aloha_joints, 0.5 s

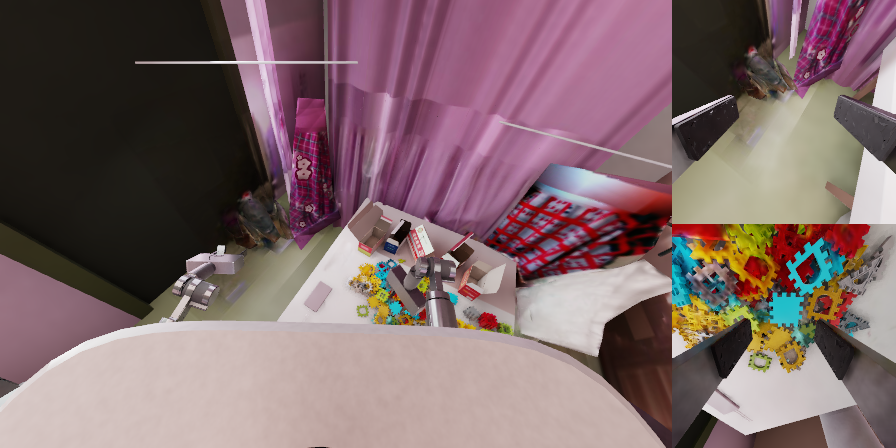R joints 112 -101 -77 -67 -15 87 55, 402 -265 105, 1 0 -100, -88 -47 -1, 63. L joints -80 -89 104 -102 16 45 -19, 554 424 211, 75 0 -66, 0 -100 0, 94. Torso joints 228. Base. Camera 59 -3 1037, 63 0 -78, 2 -100 2
[-1.393, -1.551, 1.807, -1.780, 0.274, 0.778, -0.338, 1.00, 1.963, -1.765, -1.349, -1.176, -0.259, 1.520, 0.956, 0.67, 0.228, 0.000, 0.000, 0.000]

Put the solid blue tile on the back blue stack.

[-1.393, -1.551, 1.807, -1.780, 0.274, 0.778, -0.338, 1.00, 1.935, -1.717, -1.399, -1.166, -0.173, 1.476, 0.981, 0.63, 0.228, 0.000, 0.000, -0.001]
